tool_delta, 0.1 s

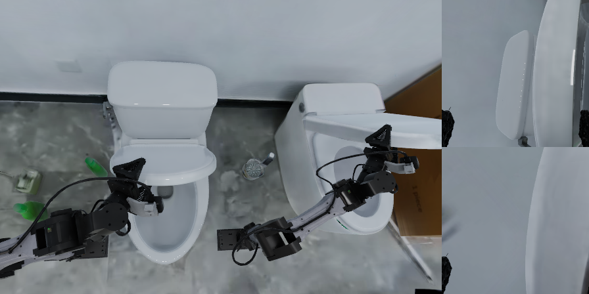R 651 728 307, 50 -16 85, 70 65 -29, 94. L -67 776 172, 48 39 79, 15 85 -51, 94. Camera 1591, 17 93 31, 98 -18 0

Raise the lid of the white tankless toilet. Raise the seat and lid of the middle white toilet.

R477481552501497496499 L491434533516495495499
